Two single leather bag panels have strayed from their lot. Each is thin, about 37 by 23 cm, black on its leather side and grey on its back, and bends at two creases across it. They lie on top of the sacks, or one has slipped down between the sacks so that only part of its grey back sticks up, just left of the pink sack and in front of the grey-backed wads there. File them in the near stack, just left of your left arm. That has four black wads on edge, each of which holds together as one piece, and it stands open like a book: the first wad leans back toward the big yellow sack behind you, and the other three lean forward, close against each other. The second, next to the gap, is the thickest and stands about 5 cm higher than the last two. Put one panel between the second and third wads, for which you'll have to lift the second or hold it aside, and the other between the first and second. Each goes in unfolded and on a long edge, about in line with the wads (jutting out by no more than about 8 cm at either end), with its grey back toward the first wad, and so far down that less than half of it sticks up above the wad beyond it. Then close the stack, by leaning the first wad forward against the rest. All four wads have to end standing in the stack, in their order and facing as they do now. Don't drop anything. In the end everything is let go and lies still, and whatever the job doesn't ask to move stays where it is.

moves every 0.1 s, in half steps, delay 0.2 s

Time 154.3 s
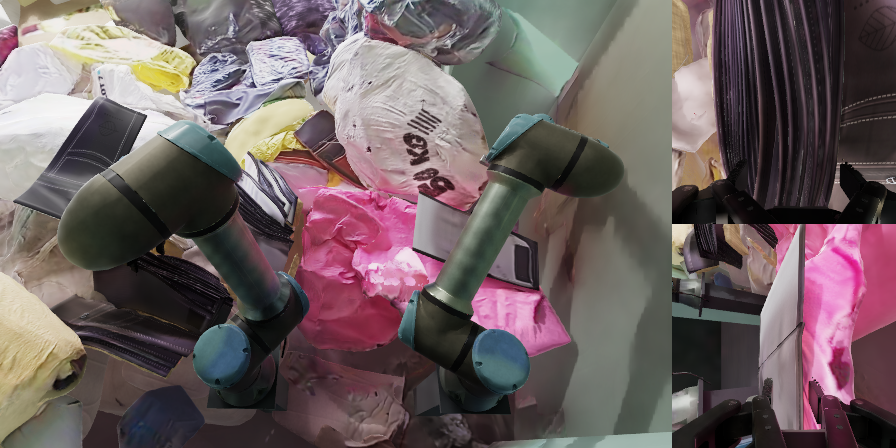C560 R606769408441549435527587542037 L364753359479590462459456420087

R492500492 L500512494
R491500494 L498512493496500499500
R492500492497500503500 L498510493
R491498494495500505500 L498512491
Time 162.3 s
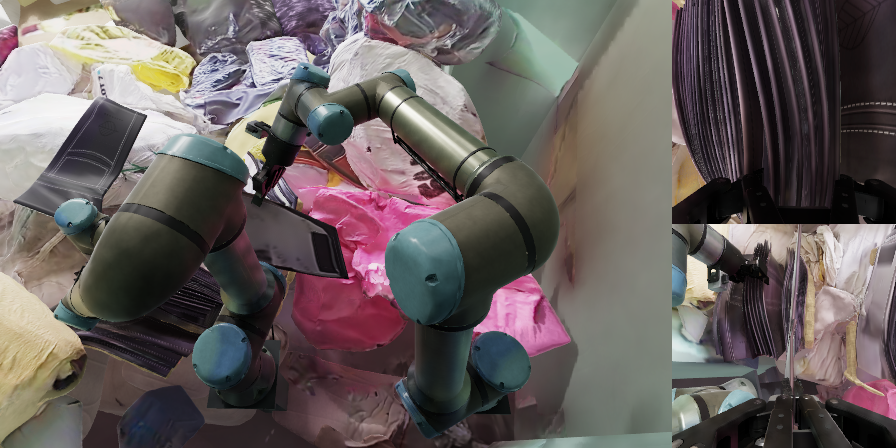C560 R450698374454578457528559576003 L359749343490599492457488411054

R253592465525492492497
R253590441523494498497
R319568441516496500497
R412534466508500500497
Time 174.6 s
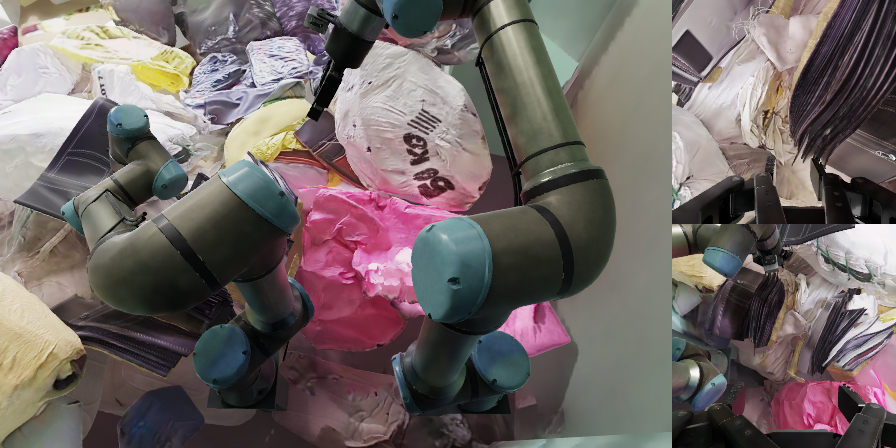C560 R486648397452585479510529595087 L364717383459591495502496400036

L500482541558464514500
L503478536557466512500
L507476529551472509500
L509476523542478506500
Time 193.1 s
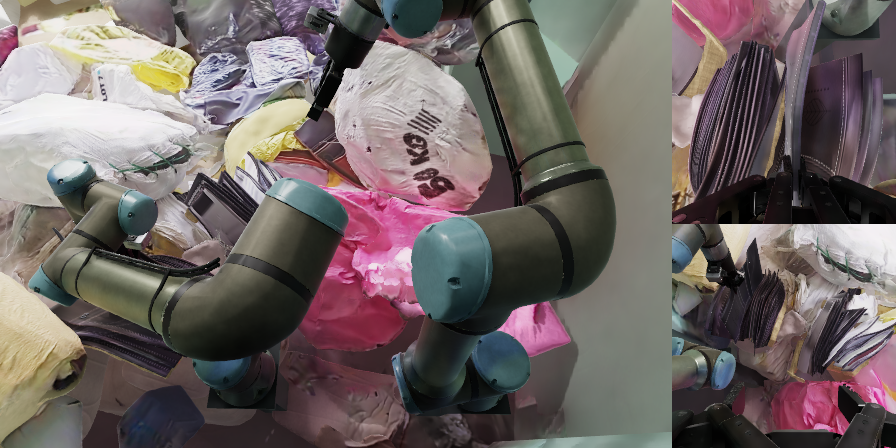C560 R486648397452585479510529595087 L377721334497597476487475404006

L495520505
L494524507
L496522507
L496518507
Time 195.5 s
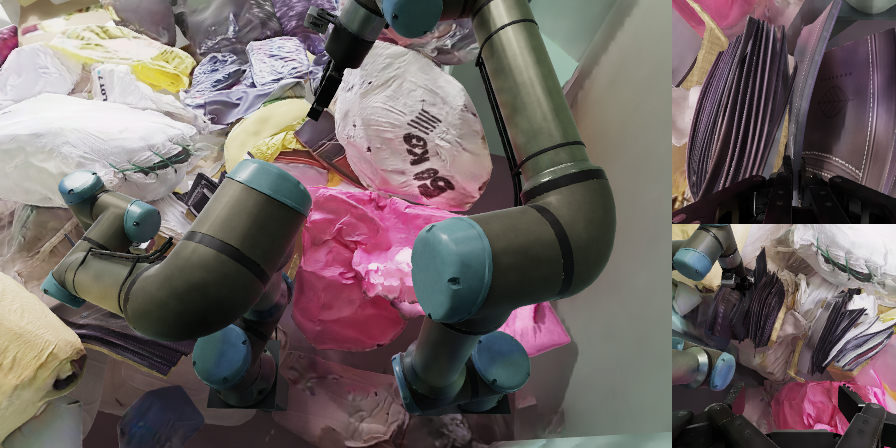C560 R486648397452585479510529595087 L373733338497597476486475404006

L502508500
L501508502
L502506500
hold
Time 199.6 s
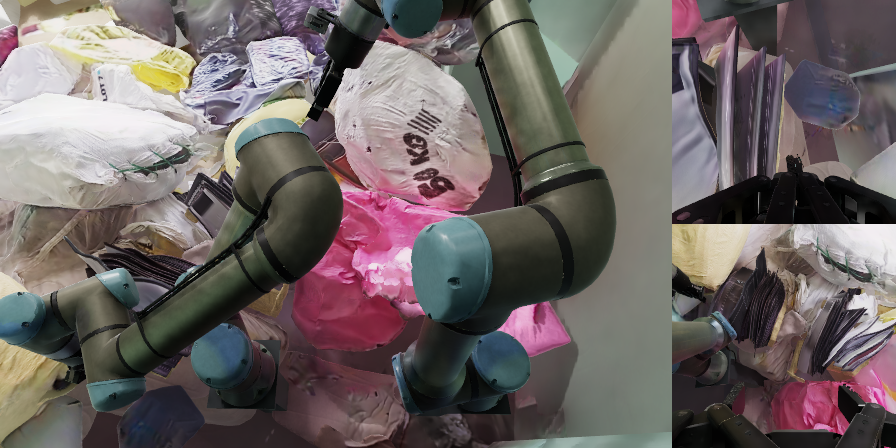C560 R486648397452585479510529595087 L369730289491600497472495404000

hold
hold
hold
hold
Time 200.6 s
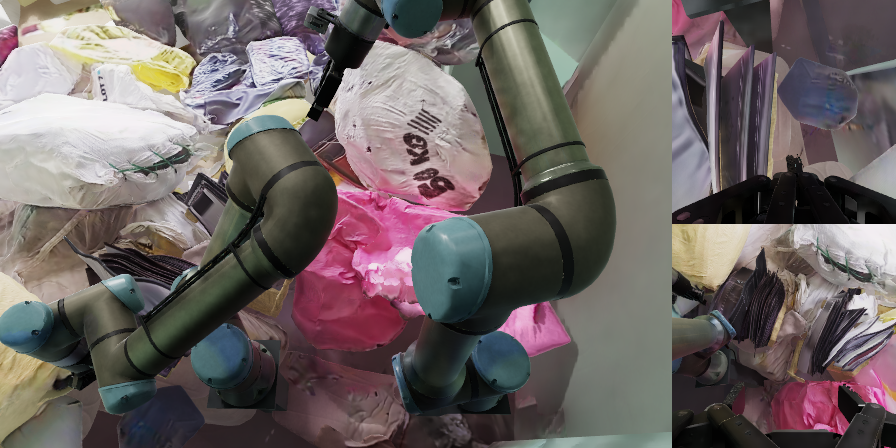C560 R486648397452585479510529595087 L369734287490599497471494405000

L500524510
L503522519
L505514520
L505504520
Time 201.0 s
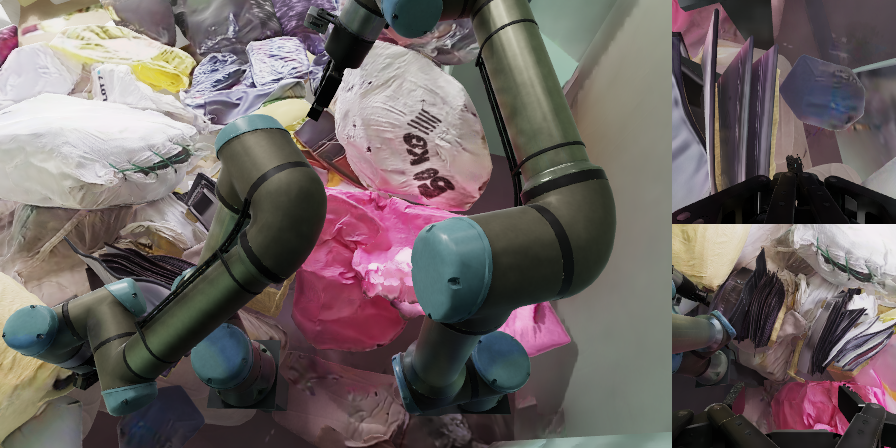C560 R486648397452585479510529595087 L368739289490600498470496405000

L505496520
L506492524
L505490522
L504488524
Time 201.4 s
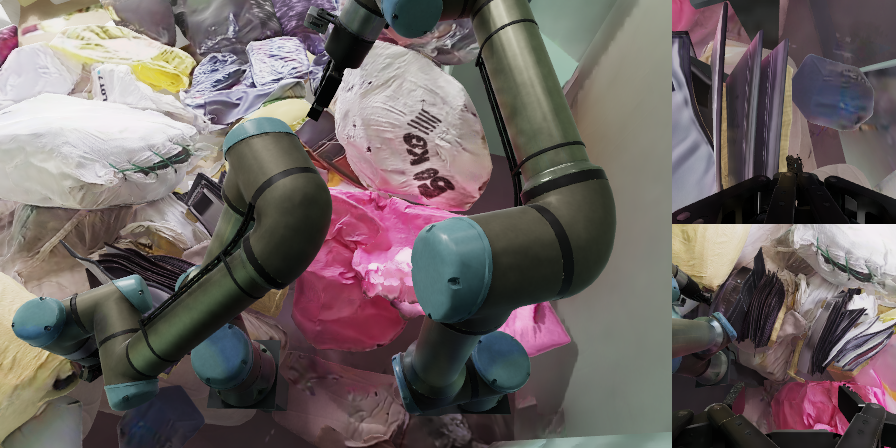C560 R486648397452585479510529595087 L369740293491600498470496405000

L506488524
L506488526
L506488526
L504488526
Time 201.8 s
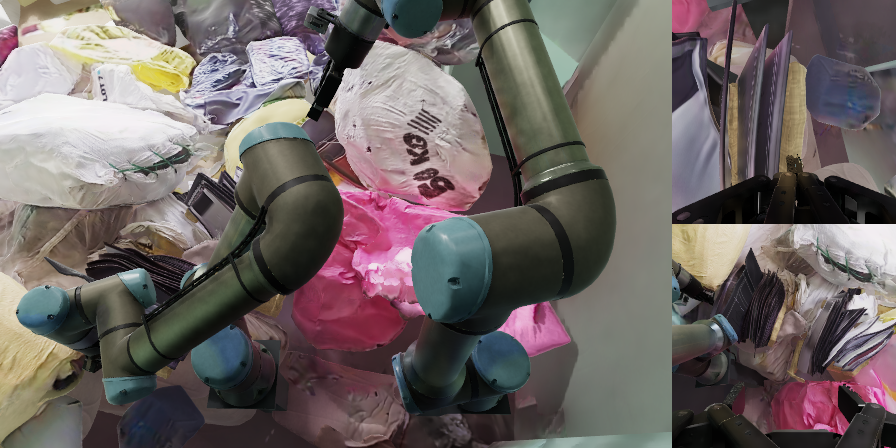C560 R486648397452585479510529595087 L370738297491600498470496405000

L504488526
L504488526
L505490528
L506490526
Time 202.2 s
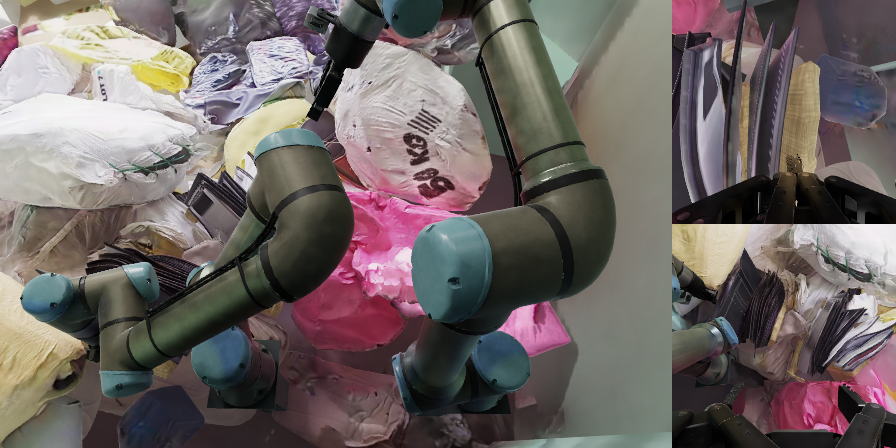C560 R486648397452585479510529595087 L371736302491600498470496405000

L506490526
L506490526
L505490528
L505492528
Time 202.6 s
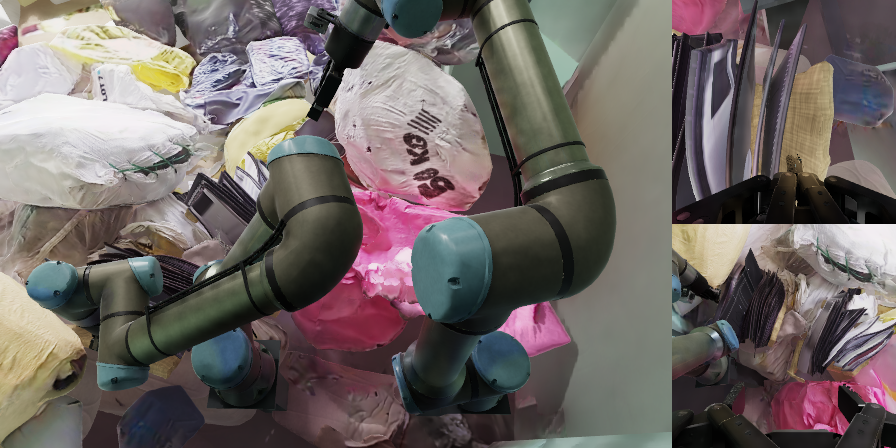C560 R486648397452585479510529595087 L373735307491600498470496405000

L503492528
L505494528
L505492528
L505494528
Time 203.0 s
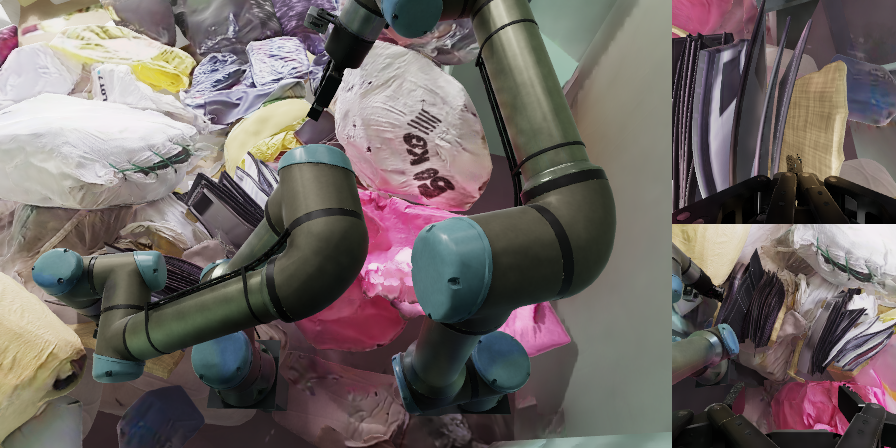C560 R486648397452585479510529595087 L374734312491600498470496405000

L506494526
L506496526
L504494526
L504496526
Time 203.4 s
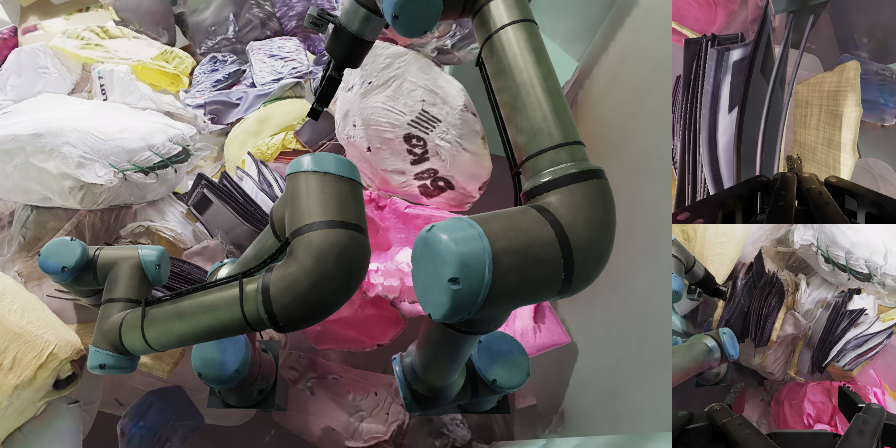C560 R486648397452585479510529595087 L375733317491600498470496405000

L502496525
L504498524
L504496526
L504496524
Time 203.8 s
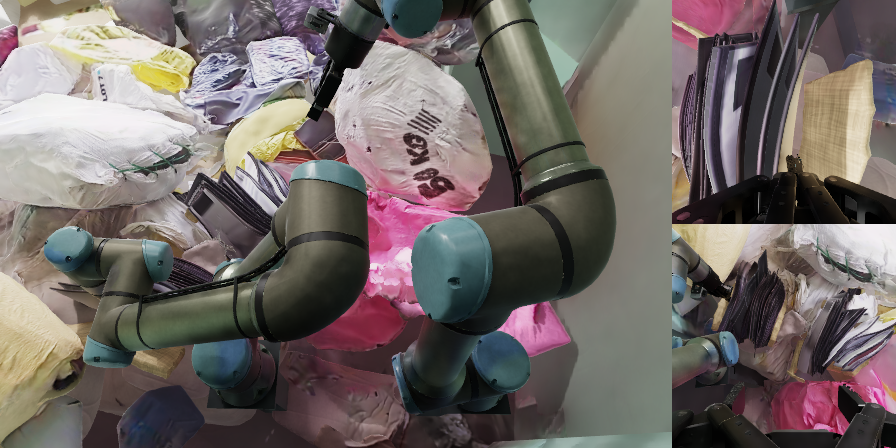C560 R486648397452585479510529595087 L376732322491600498470496405000

L504496526
L501496519
L502494515
L498466500
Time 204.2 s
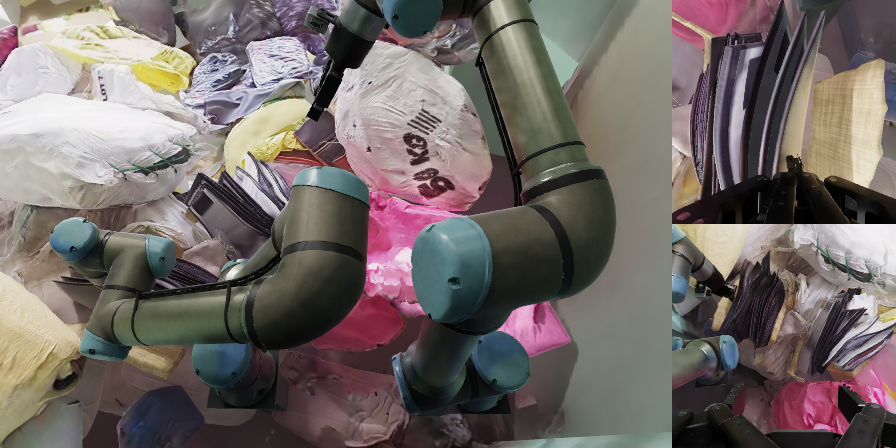C560 R486648397452585479510529595087 L377732327491600498470496405000

L497436489
L492414482
L495416480
L497422481500502500540
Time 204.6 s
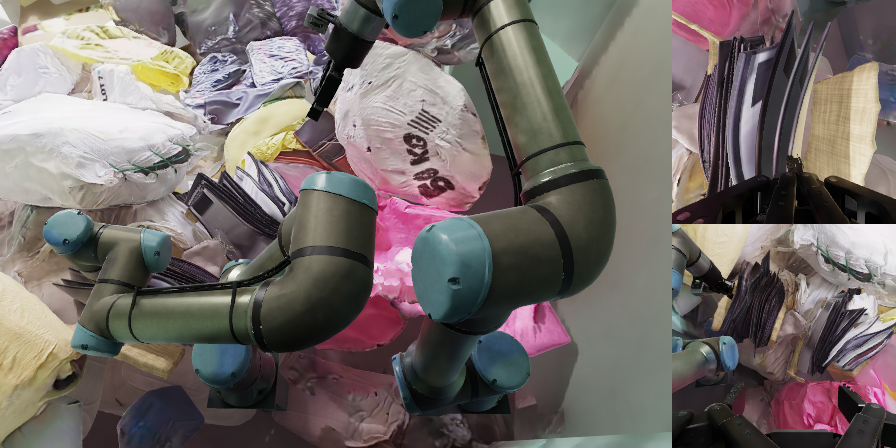C560 R486648397452585479510529595087 L377725327491600498470496405000

L499428481500502500540
L498434483500500502540
L500434484500500502540
L500434482500500502540
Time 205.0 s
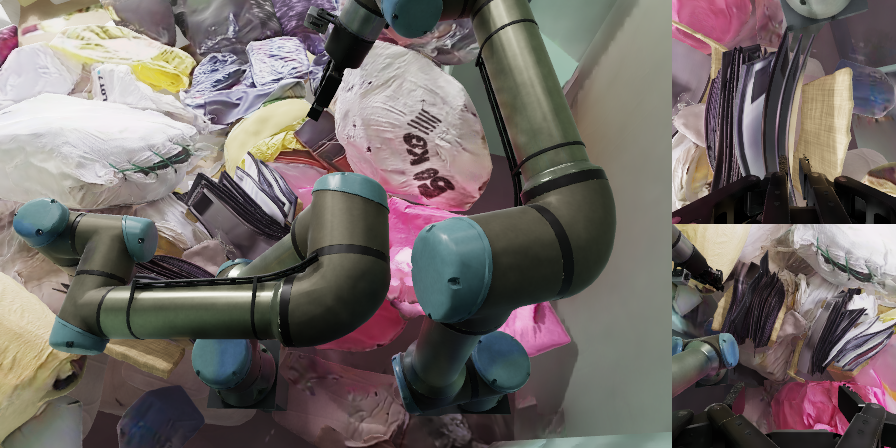C560 R486648397452585479510529595087 L376712323491600498470496405021

L500432482500500500540
L499458487500500500534
L499480496500500500521
L500500498500500500507
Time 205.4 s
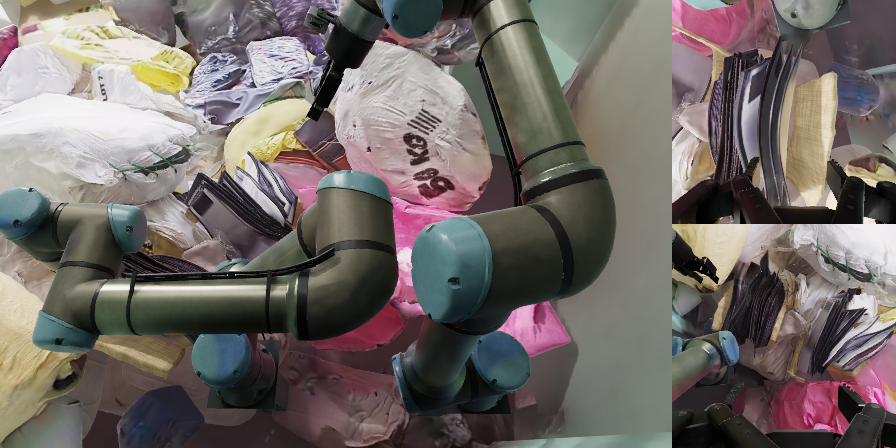C560 R486648397452585479510529595087 L377700320490600498470495405073

hold
hold
hold
hold
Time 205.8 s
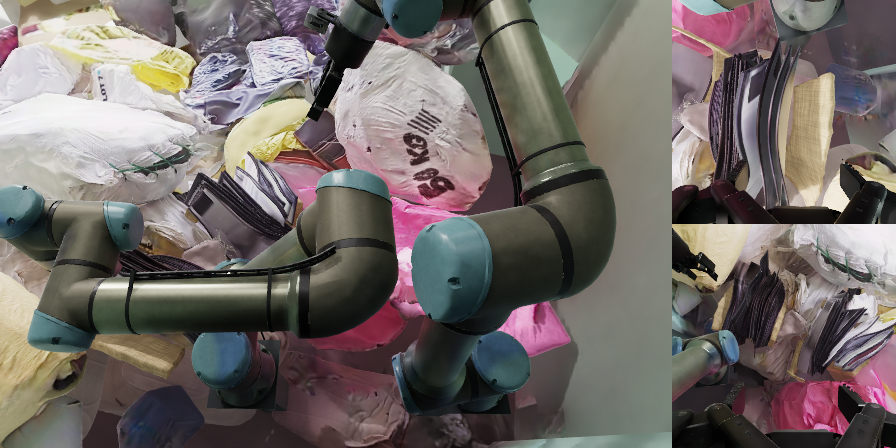C560 R486648397452585479510529595087 L376699320490600498470495405087

hold
hold
hold
hold
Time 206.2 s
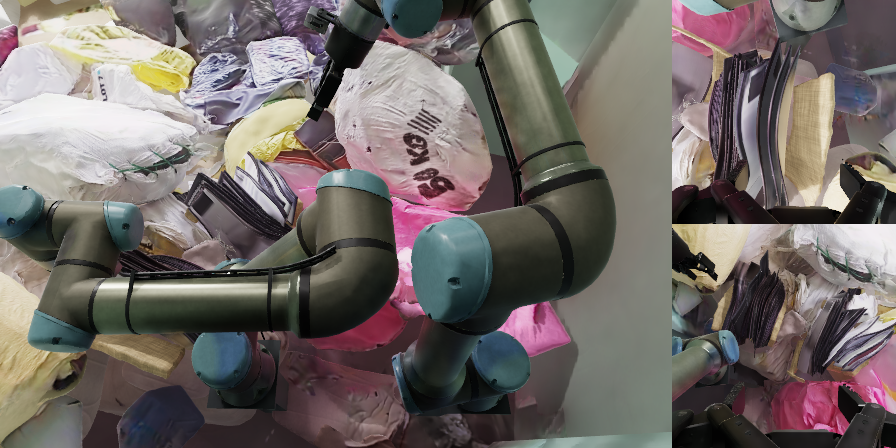C560 R486648397452585479510529595087 L376699320490600498470495405087

hold
hold
hold
hold
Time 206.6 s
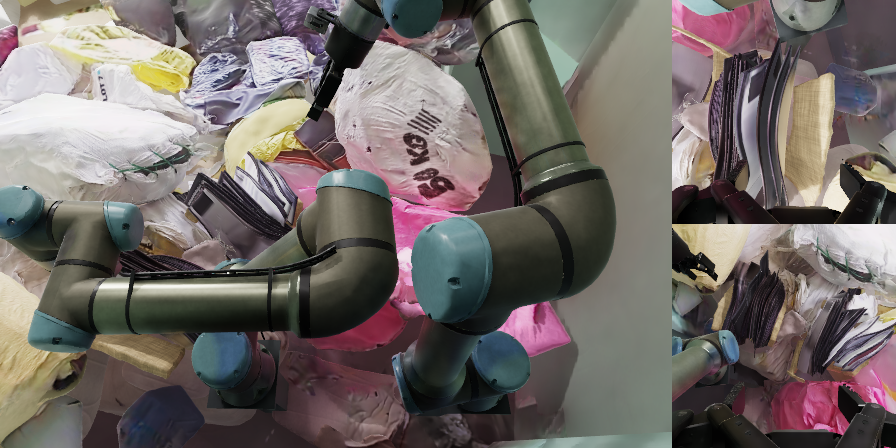C560 R486648397452585479510529595087 L377699320490600498470495405087

hold
hold
hold
hold
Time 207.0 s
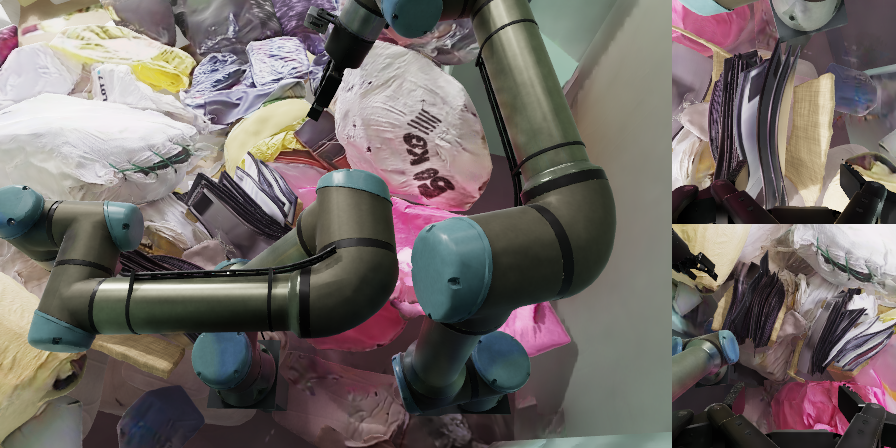C560 R486648397452585479510529595087 L377699320490600498470495405087

done
